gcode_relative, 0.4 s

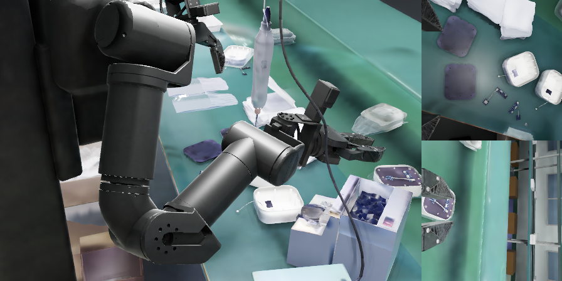R 477 -338 155, 93 -20 -30, -21 -98 0, 34. L 328 102 174, 1 -43 -90, -100 -4 1, 108. Camera -357 -933 754, 48 71 -51, 83 -56 0

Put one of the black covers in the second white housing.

T1 G91 G1 X0.0 Y0.0 Z0.0 A0.0 B0.0 C0.0 S33.6
T2 G91 G1 X-2.8 Y-7.0 Z-24.6 A-3.2 B-0.4 C16.2 S97.8
